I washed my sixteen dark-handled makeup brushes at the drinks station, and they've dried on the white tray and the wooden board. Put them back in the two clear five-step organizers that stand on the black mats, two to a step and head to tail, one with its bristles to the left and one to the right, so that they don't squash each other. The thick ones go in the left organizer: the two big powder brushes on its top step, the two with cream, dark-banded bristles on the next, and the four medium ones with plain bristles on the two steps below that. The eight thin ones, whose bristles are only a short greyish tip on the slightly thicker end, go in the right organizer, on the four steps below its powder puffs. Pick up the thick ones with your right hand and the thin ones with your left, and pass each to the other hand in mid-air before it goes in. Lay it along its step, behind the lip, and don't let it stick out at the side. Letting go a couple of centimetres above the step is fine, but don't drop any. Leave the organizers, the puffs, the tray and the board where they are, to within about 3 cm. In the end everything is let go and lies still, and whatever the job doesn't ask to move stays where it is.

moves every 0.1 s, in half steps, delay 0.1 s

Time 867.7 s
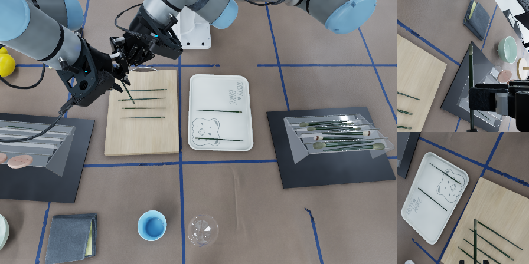C565 R462639345538590522423544454022 L456640355441572465438431463003

R504512506
R502512504
R502508502500502500480
R500506500500502500480
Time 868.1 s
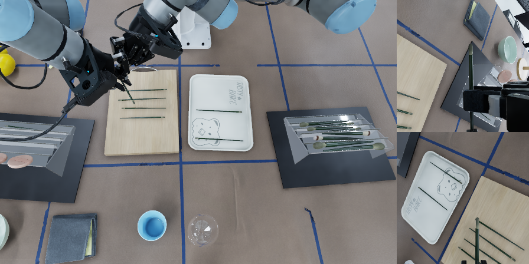C565 R462640346538590522423544454019 L456640355441572465438431463003

R500504498500502500480
R500504498
R498504498500500500489 L500498502500500502519
R502500500 L498498502500500502519
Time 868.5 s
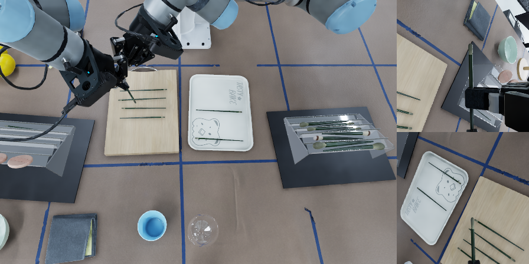C565 R462641345538590522423544454004 L456641355441572465438431463003

L498498502500500502519
L498498502500500502519
R498494500 L504492504500500500513
R496486498 L512486507
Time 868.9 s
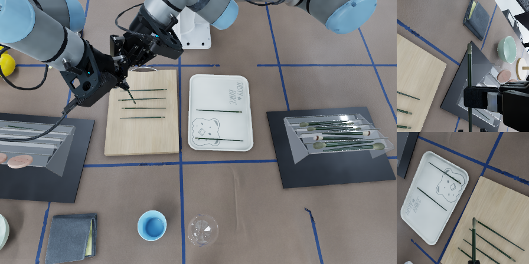C565 R462641345538590522423544454004 L456640355440572465438431463022

R492476496 L518480509
R488464493 L523478511
R490468494 L520482509
R492474494 L514488505
